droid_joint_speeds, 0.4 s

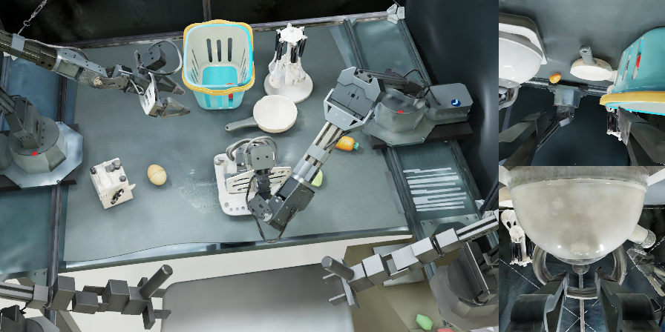R joints 41 48 -21 -64 117 129, -138 -49 132, 99 11 -14, -10 99 2, 28. L joints 0 -19 57 -18 -7 10, 17 91 158, 4 -85 -53, 99 12 -11, 63. Camera -985 67 1247, 58 -8 -81, -14 -99 0

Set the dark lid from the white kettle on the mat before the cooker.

[-0.01, -0.01, 0.01, 0.00, -0.01, 0.00, 0.56, 0.00, 0.00, 0.00, 0.00, 0.00, 0.00, 0.01]
